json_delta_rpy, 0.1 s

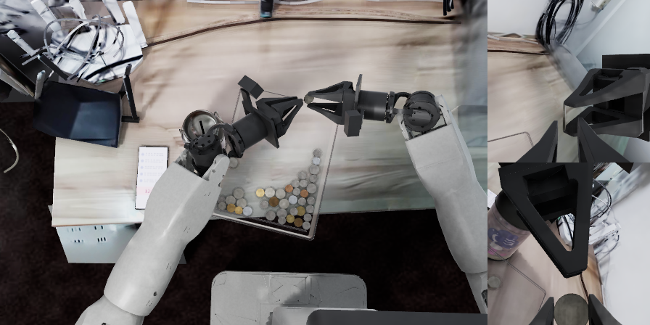R 540 14 224, 14 96 -22, 75 4 66, 24. L 531 52 233, 57 -80 -18, -59 -55 60, 15. Camera 211 143 1244, 19 1 -98, 3 -100 0

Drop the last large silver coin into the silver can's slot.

{"right": {"position": {"x": -0.3, "y": -0.4, "z": -0.1}, "grip": 0.14}, "left": {"grip": 0.19}}
